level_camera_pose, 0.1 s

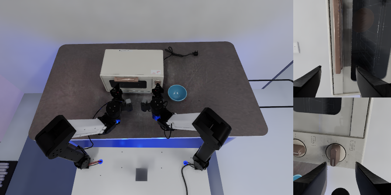R 58 747 501, 3 12 99, -5 -99 12, 40. L -156 731 488, 3 4 100, -1 100 -4, 50. Camera 917, -1 86 50, 100 1 0
R514687375503512599495401512040 L461683372503504600499600496050

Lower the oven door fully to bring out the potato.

R515688373503514599494401514040
